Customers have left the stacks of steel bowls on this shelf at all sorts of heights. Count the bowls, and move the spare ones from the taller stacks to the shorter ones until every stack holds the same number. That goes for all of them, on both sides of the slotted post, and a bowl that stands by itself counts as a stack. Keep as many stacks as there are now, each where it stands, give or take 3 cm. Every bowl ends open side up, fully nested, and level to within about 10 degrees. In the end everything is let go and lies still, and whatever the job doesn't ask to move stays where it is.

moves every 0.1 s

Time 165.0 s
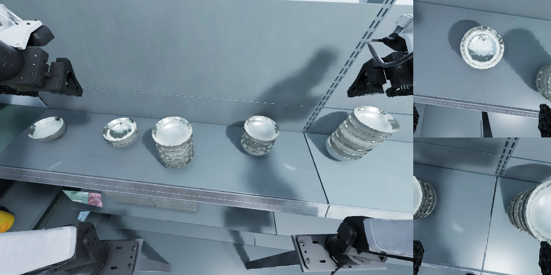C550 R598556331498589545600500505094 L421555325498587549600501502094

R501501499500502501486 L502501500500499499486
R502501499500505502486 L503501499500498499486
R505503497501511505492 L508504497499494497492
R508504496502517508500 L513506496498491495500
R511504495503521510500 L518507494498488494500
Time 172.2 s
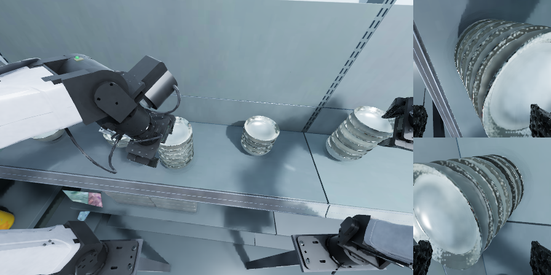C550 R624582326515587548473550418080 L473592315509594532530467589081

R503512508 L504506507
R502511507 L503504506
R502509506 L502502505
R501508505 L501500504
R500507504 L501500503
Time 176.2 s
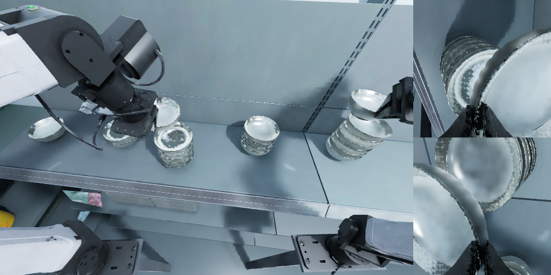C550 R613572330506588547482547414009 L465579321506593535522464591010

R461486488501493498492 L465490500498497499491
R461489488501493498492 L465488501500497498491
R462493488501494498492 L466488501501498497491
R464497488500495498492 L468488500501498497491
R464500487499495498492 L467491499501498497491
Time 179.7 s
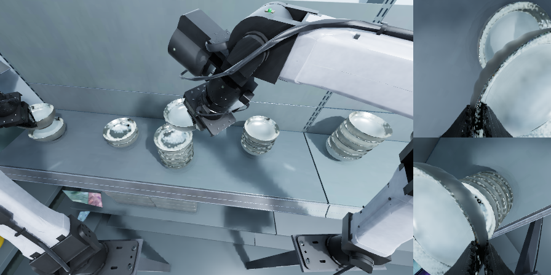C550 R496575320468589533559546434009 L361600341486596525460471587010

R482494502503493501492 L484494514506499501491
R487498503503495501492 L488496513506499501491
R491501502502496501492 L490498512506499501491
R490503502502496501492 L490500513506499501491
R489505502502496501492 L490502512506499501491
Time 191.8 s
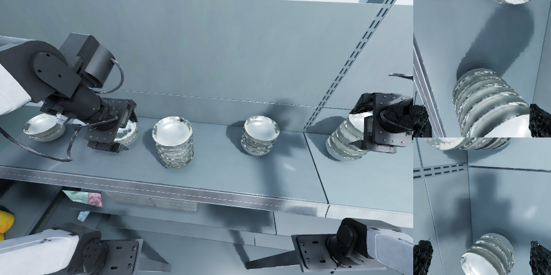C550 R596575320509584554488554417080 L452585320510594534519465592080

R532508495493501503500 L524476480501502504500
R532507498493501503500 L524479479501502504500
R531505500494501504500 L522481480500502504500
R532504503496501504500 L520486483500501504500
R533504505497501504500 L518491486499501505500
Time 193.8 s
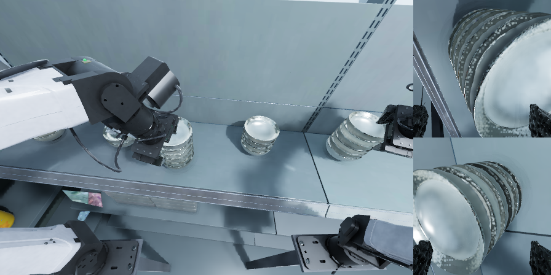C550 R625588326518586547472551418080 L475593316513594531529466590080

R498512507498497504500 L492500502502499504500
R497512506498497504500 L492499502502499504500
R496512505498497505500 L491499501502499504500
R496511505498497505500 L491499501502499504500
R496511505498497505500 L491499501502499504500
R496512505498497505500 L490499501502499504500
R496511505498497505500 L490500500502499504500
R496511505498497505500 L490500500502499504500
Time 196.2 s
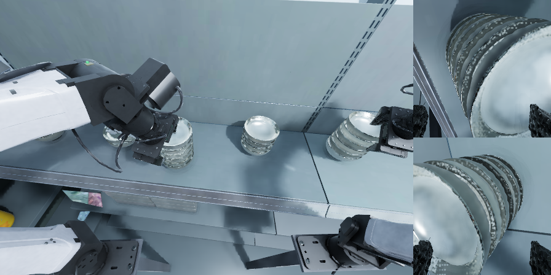C550 R625591328514587547473549417080 L475593317512594533529465589080

R500501501500500500462 L494498499500500502463
R501502501500500500462 L494499500501500501463
R501502501500500500460 L495499500500500501460
R501502500500500500460 L497499499500500500460
R500501501500500500467 L498499498500500500467
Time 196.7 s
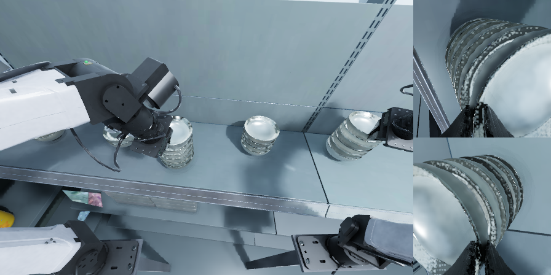C550 R625592328514587547473549417009 L474593318510594533530465589010

R500501500500500500490 L498499498500500500489
R500501500499500500492 L499499498500500500492
R501501500499500500492 L499499498500500500492
R500501500499500500492 L499499498500500500492
R501493500 L498493498
R501486500 L498487498
R498468500 L497470499
R495450500500499500492 L497454500
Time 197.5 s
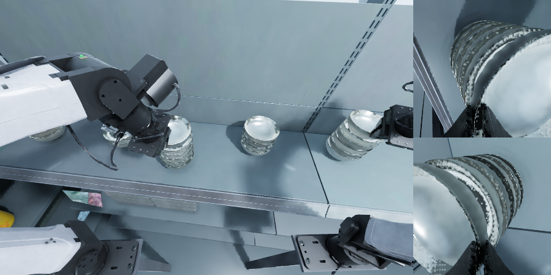C550 R625588328514587547473549417008 L473589317510594532530466589009

R483450499500496500492 L489453504502498499492
R468462496499493501492 L480464504500496500492
R465482492496493502492 L477482500497496502492
R461488488497494502492 L473488500497496501492
R460485489499494500492 L471491503498496500492
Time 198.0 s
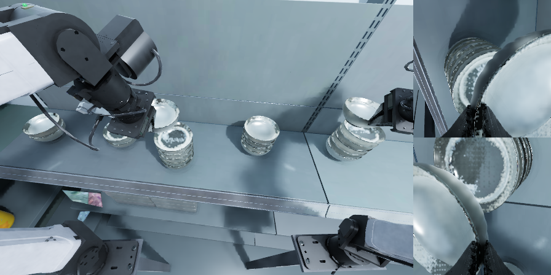C550 R613578329507588547483548414008 L464579320506594534523466591009

R459483491501494499492 L468490506499496498492
R459487490501495499492 L468490506500496497492
R461491490500497499492 L470489506502497496492
R463494490499497499492 L472488505503498496492
R463497489498497499492 L471490505503498496492
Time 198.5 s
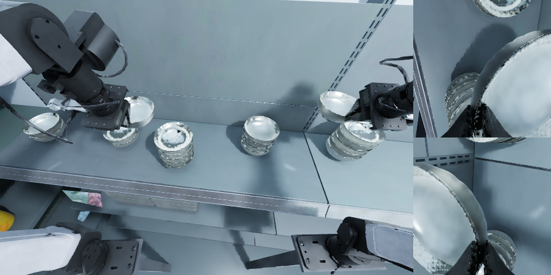C550 R596574329499587550497550414008 L449579324501595532514468594009

R465498489498498499492 L471492506503498496492
R466498489499498499492 L472494507503498497492
R466497489499498499492 L473496507503498497492
R467496490499499499492 L473498508503498497492
R468496491500499498492 L473499510503498496492
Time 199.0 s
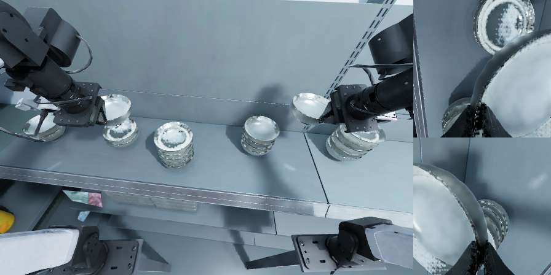C550 R577575326491587548510549413008 L434579325498595532505468595009

R468495493500499498492 L472501513503498496492
R468495495500499498492 L472503516503498497492
R469494498500499498492 L473504519504498497492
R467492500501499498492 L472502522505498497492
R466488501503498499492 L470500524507497497492
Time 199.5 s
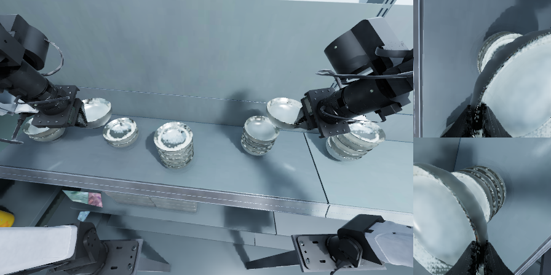C550 R559576323485589544524546415008 L417583326495596528494472596009

R466488501503498499492 L470498525507497498492
R466488503504498499492 L468496527508497498492
R464487505504498500492 L467493529509497499492
R463487505504497500492 L467494528509497499492
R461486506505497501492 L466494528509496499492
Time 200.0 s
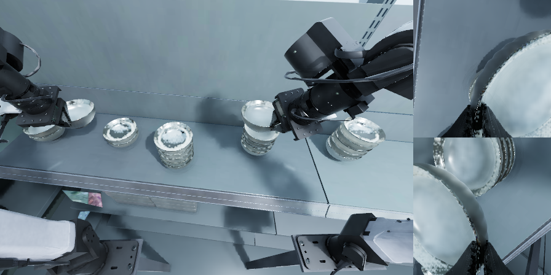C550 R543576321481590540536544418008 L403586329493596526485473595009

R460486506505497501492 L465495527509496500492
R460486507506497501492 L465494528509496500492
R458486508506496502492 L464495528509496500492
R457486508506496502492 L463495528508496500492
R458486508506496502492 L463496527508496500492
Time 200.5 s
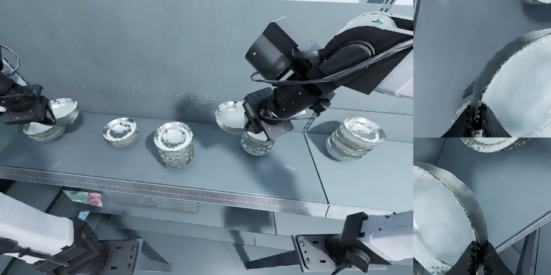C550 R526576319476590537546544423008 L388588333491596526476473593009

R456486507506496502492 L462496527508496500492
R455486507505495502492 L462497526508495500492
R456486507505495502492 L462496526508495501492
R456487506505494502492 L461497526508495501492
R456489504504494502492 L460497526508495501492
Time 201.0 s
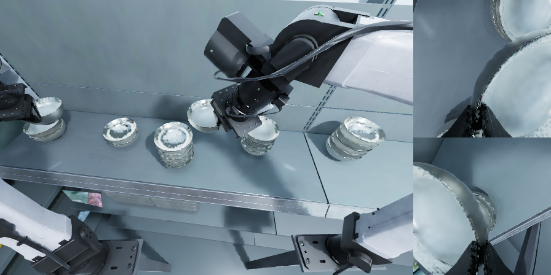C550 R508575320471589535554546429008 L374590337488596525467472590009

R456490503504493501492 L461497526508495501492
R456492502504492501492 L462500524507495501492
R461494500503492500492 L466501523507495501492
R467496499502492500492 L470501521507496500492
R473496499502493500492 L475501519506496500492
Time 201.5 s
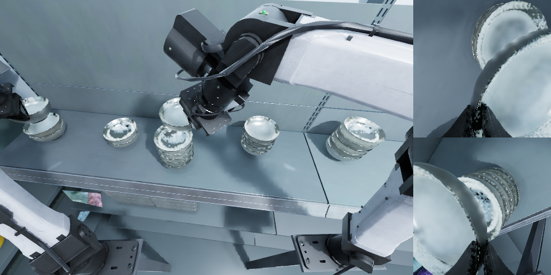C550 R492575320466588534560548436008 L360592341486596525461471588009

R483496498501495499492 L482498517506497500492
R488500498501497499492 L488501515506498500492
R491503497 L491503514506498500492
R491506497501498499492 L491505514506498500492
R491508498 L490508514506498500492
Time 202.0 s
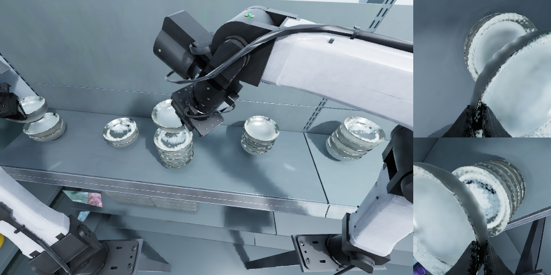C550 R489575320464588533562548438008 L357593342484595526460470587009

R490509499 L490510514506498499492
R489511500501498499492 L491512513505498499492
R489512501 L492513512505498499492
R490510500 L493512512505498499492
R491508500 L495510511505498499492
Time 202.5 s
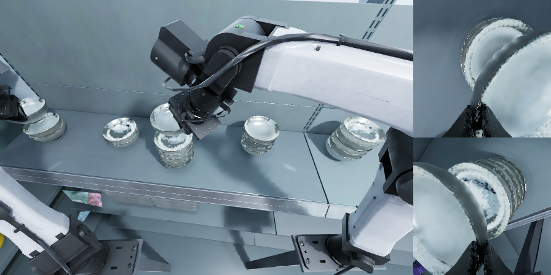C550 R487578319465588532564548439008 L355595343484595527460469586009

R492505500 L495507511505499499492
R493503500 L496506511504499498492
R494504500 L496505511504499498492
R494504500 L496505511504499499492
R494504500 L497503511505499499492
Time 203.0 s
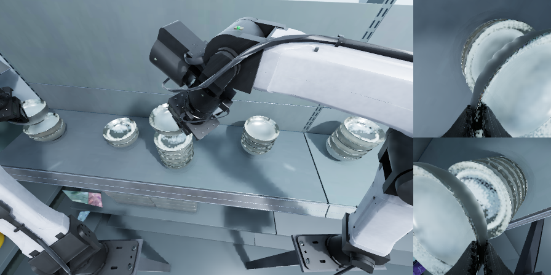C550 R487578319464588532564548439008 L355597343484595526459470586009

R494504500 L497501511505499499492
R494504500 L497501511505499499492
R494504500 L497501511505499499492
R495503501 L497500511505499499492
R497501502 L497501511505499499492
R499498502 L496501510505499500492
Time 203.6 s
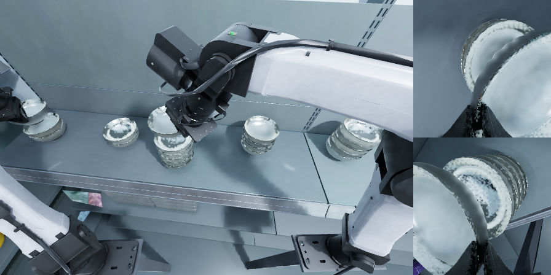C550 R486580319465588532564547440008 L355597343484595526459469586009

R499498502 L497500510505499500492
R499498502 L497501509504499499492
R499498502 L498501508504499499492
R499498502 L498501508504500499492
R499498502 L498501508504500499492
R499498502 L498501508504500499492
R499498502 L498501508504500499492
R499498502 L498501508504500499492
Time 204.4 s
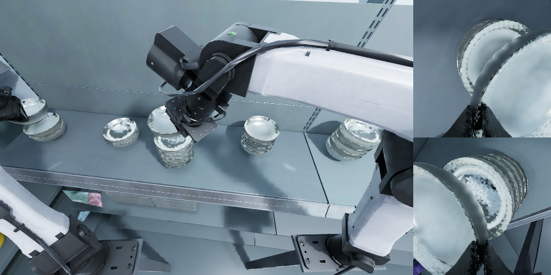C550 R486580319465588532564547440008 L355597344484595528459468585009

R499498502 L498501507503500499492
R500498502 L499502505
R500497502 L499500503
R500497502 L499498503
R500497502 L499498502
R500497502 L499498502
R499505502 L499506503
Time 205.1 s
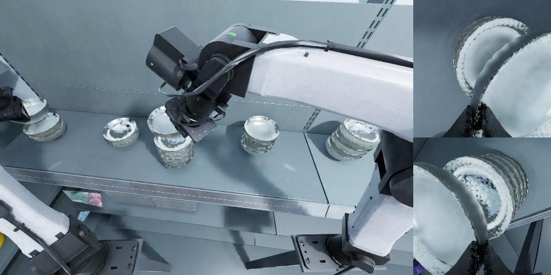C550 R485580319464588532564548440008 L354598345485594530459467585009

R498513502 L498515503
R499523502 L499524503
R500529501 L500531502
R500523502 L499527503
R498514503502500503492 L498523504
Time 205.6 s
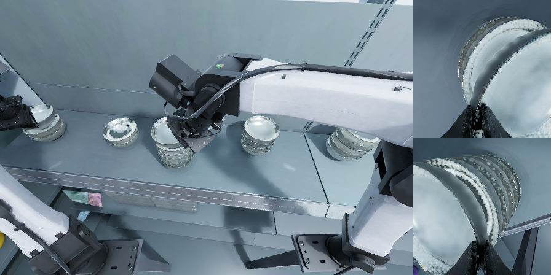C550 R485590319467589531566545440008 L354607346486595529458468585009

R498505503502500503492 L498514504
R499500502502500503492 L498509503
R503499500501500501528 L499505502501499501528
R505499499500500500528 L500504501500499500528
R506499498500500500521 L502505499499499500521
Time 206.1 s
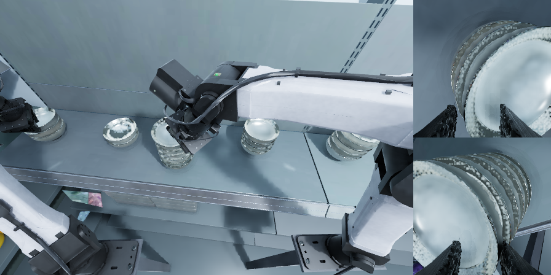C550 R483592320463587532564549441035 L353608347483594531459465584036

R507499498 L503505497
R507499498 L504505497
R508498497 L504506496
R511492495500501499540 L506500494498500499540
R514486492500501499540 L507494492498500499540
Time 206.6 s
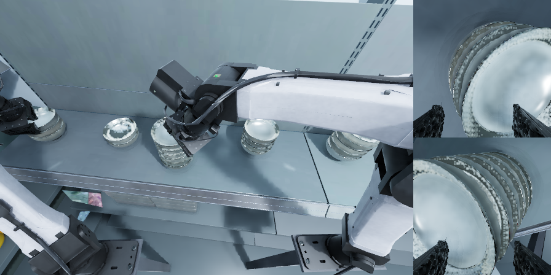C550 R483592320463587533564549441054 L353608347483593532459464584055

R528476489500503499525 L516482486498502499525
R541466485500505499506 L524470481498503499505
R555468487499509498500 L537466477498505499500
R562478491499512497500 L546465476498507499500
R563492495497514496500 L549472477498509499500
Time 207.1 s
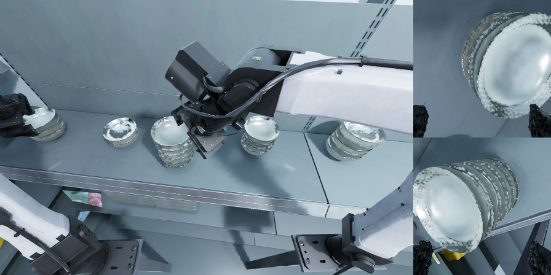C550 R493582316461585536560553440079 L359601343483593533460462584079

R565502498496516495500 L553480480497511498500
R565502501497517496500 L555486480497511498500
R563500500497516497500 L553487480497511498500
R563497499498516498500 L553485480497511499500
R563498499498516498500 L551484480498511500500
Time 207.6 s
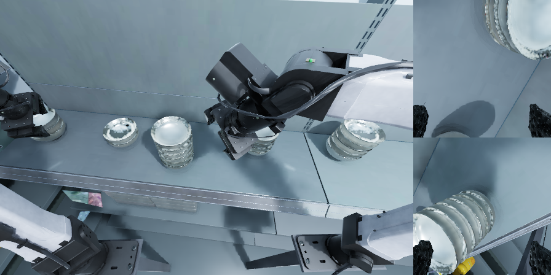C550 R511582317468586540551552431079 L375597339487593535469463588079

R562500498498516497500 L551486479497511500500
R562501497497516497500 L551487478497511499500
R562502497497517497500 L551488478497511499500
R562503496497516496500 L549489477496510499500
R563504494497516496500 L550490475496510499500
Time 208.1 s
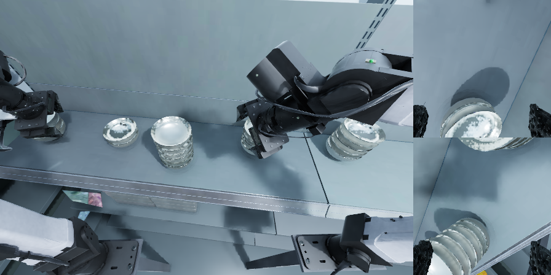C550 R529581319474585545540552425079 L391592336491592537480462590079

R563504493496516496500 L550490475496509499500
R562505493496515497500 L549491473496509499500
R561505492496515497500 L548491473496508499500
R561506490496514497500 L547492472495507499500
R557507489495513497500 L545493472495507499500
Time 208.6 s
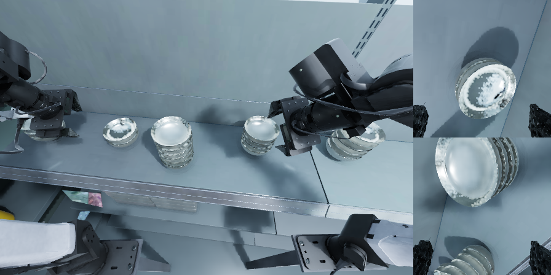C550 R548580321482584551524554419079 L409588333496592539493461592079

R557507488495512497500 L544494471495507500500
R555508487494511497500 L542494470494506500500
R552509485493509497500 L540495470494505501500
R550510483493508498500 L539495469494505502500
R549510483493508498500 L538495468494505502500
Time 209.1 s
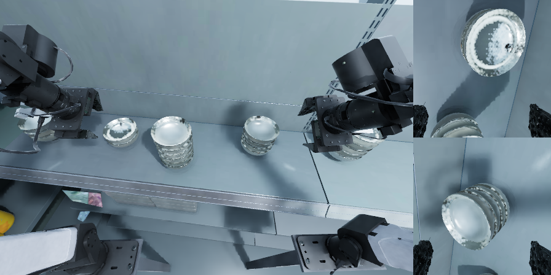C550 R568580323493584553510554416079 L427585329503592539503461592079

R547510482493507499500 L535495468495504502500
R545509482493507500500 L534496469495504503500
R544510482494507500500 L533496469495504503500
R540510482494506501500 L531497469495504504500
R539510482494506501500 L529495470495503504500
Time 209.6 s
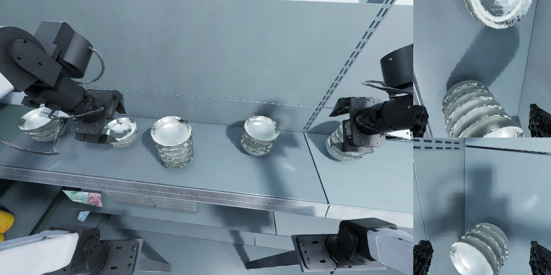C550 R588580323503585553496553415079 L444582324508592537514462591079

R538509484494505502500 L529493471496503504500
R535509484495505502500 L527491473497503504500
R534508486495505503500 L527487476499503504500
R534508488495505504500 L526484478500502504500
R533508490496505504500 L525485479500502504500
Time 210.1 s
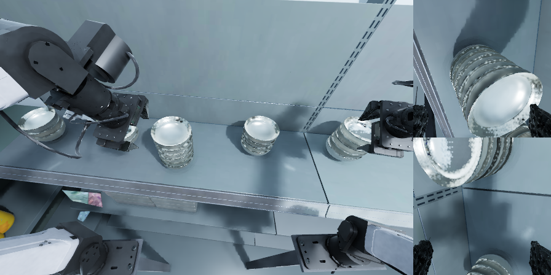C550 R607582321511587549483550415079 L461580318513593535524463590079

R533506494498505504500 L522491481499502505500
R533502498500505503500 L520498484498502505500
R530500501501505502500 L516501487498501506500
R524506509503503501500 L509511494499500506500
R517512513504501501500 L504516500500499505500
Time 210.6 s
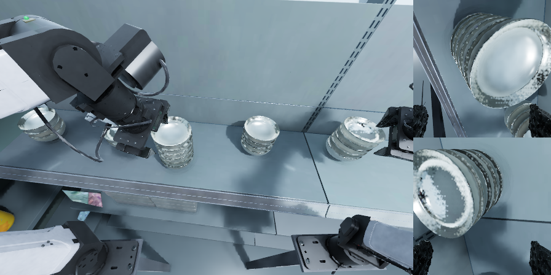C550 R620585320514589544474546415079 L472580314514593533529465589079

R513517515504500501500 L499521502500498505500
R508517509502500502500 L499519502500499505500
R504516507502500502500 L499517503501500504500
R502514506502500502500 L498515504502500503500
R500515505502500503500 L497516503502500504500
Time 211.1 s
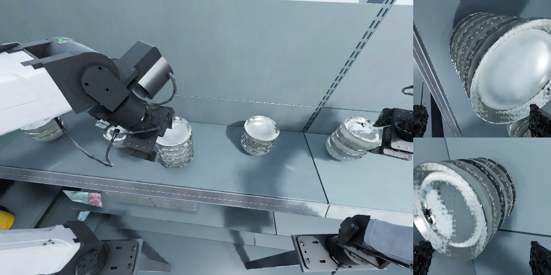C550 R624591325516587546474549416079 L474587315513594532529466589079

R499515504501500503500 L496514503502500504500
R498513503501500503500 L496512503502499504500
R498512503501501503500 L495511503501499504500
R498512502501501503500 L494512502501499504500
R498513502500501503500 L494512502501500504500
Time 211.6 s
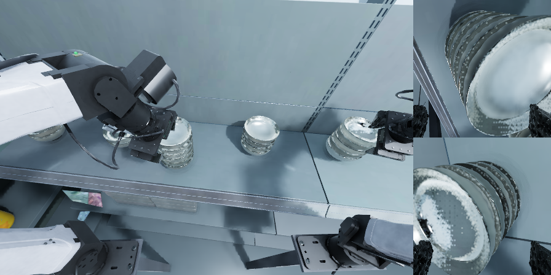C550 R626595328516587546475549417079 L475590317514594532529465589079

R497512501500501504500 L494511500501500505500
R496509500500501504500 L494508500501500504500
R494507498500500504500 L494506499501500505500
R494505497500501504500 L493505498500500505500
R494506496500501504500 L492505498500500505500
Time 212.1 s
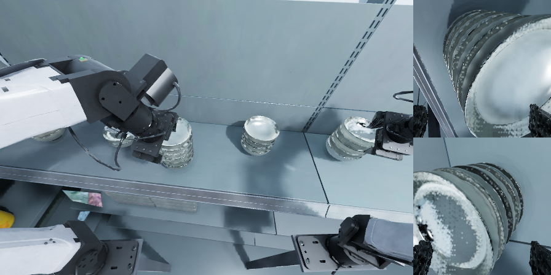C550 R627596329516587547475549417079 L475592317514593533528465589079

R494506496500501504500 L492504498500500505500
R493506496500501504500 L492504498500500505500
R493506496500501504500 L492504498500500505500
R493505496500501504500 L492504498500500505500
R493505495500501504500 L492503497500500505500
R493505496500501504500 L492503497501500505500
